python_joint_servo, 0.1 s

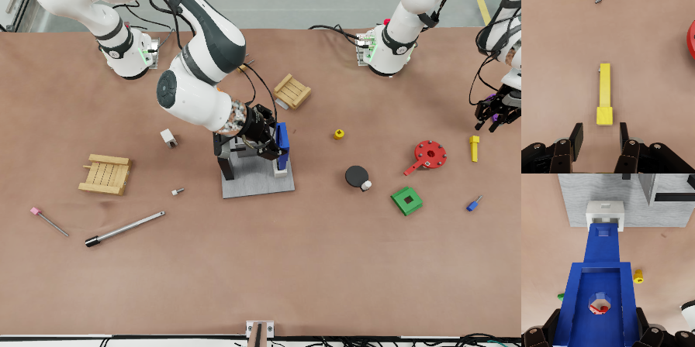R joints 36 27 11 -99 48 144 92, 474 75 242, -7 65 -76, -99 -12 -2, 77. L joints -127 -6 165 -153 -72 163 120, 342 800 63, 41 -8 -91, -20 -98 0, 44. Camera 827 30 932, -34 -2 -94, 0 100 -2
right.servo_j([0.620, 0.468, 0.190, -1.730, 0.837, 2.508, 1.611])
right.gripper.move(0.077)
left.servo_j([-2.212, -0.104, 2.887, -2.664, -1.262, 2.839, 2.100])
left.gripper.move(0.044)

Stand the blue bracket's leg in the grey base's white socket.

right.servo_j([0.624, 0.462, 0.187, -1.745, 0.835, 2.519, 1.619])
right.gripper.move(0.037)
